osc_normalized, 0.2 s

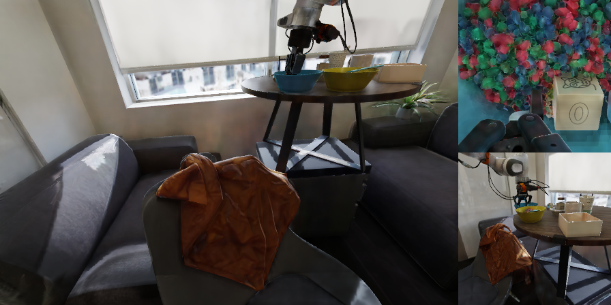R 697 -39 36, 8 14 -99, -85 53 1, 46. Camera 178 525 147, 77 -42 -48, -51 -86 -6

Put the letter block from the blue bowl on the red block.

[0.000, -0.002, -0.002, 0.000, 0.000, 0.000, 0.02]
